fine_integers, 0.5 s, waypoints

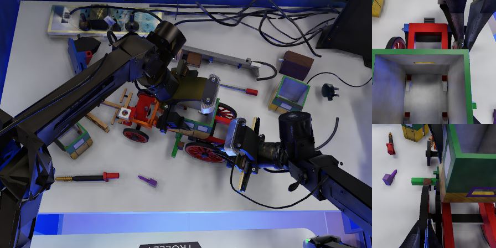R 245 -116 89, 26 83 -49, 95 -30 0, 8. L 322 -56 124, -17 -53 -83, -96 30 0, 70. Camera -4 10 856, 38 -7 -92, -4 -100 6
24543,-11637,8882,-18535,-13561,-10798,797,32176,-5555,12365,15570,-21083,4719,6988

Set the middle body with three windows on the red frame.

24528,-11643,8884,-18553,-13520,-10773,0,32155,-5685,12432,15884,-21663,4217,2854
